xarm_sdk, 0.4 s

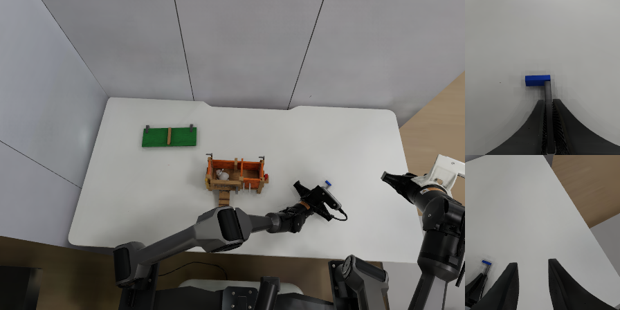R 213 -403 313, 58 -26 -77, -41 -91 0, 23. L 273 -282 15, 59 -66 -47, -74 -67 1, 5. Camera -32 36 968, 42 1 -91, 4 -100 1
right.set_servo_cartesian([213.0, -403.1, 312.6, 179.8, -39.6, -23.9])
right.set_gripper_position(193)
left.set_servo_cartesian([272.7, -282.1, 14.6, 179.2, -61.9, -47.2])
left.set_gripper_position(46)

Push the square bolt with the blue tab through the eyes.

right.set_gripper_position(203)
left.set_servo_cartesian([273.0, -279.8, 46.7, 180.9, -61.6, -49.3])
left.set_gripper_position(0)
